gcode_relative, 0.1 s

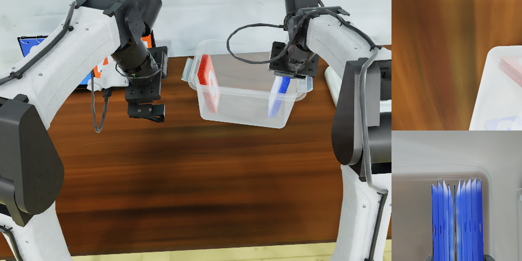R 514 -196 135, 48 1 -88, -15 -98 -9, 22. L 376 89 196, 25 -20 -95, 97 -2 26, 98. Camera -118 -8 700, 63 3 -78, 2 -100 -3

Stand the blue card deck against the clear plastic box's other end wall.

T1 G91 G1 X0.1 Y0.2 Z0.9 A0.0 B-0.1 C0.0 S32.4
T2 G91 G1 X0.0 Y0.0 Z0.0 A0.0 B0.0 C0.0 S98.2
